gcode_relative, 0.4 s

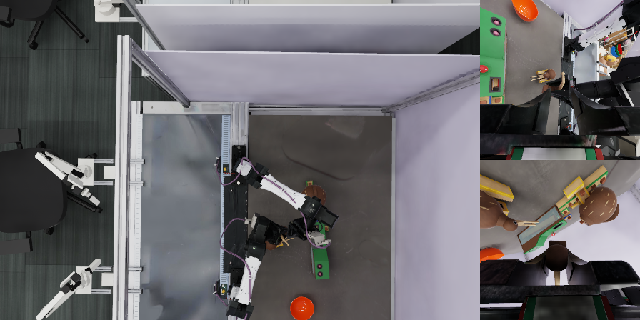R 217 5 183, 61 18 -77, 31 84 44, 30. L 246 6 283, -29 -83 -47, -80 -6 60, 43. Camera 56 289 2009, -3 2 -100, 100 1 -3

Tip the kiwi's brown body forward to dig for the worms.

T1 G91 G1 X0.0 Y0.0 Z0.0 A0.0 B0.0 C0.0 S0.0
T2 G91 G1 X-0.1 Y0.1 Z-0.9 A0.0 B-0.2 C0.2 S43.6
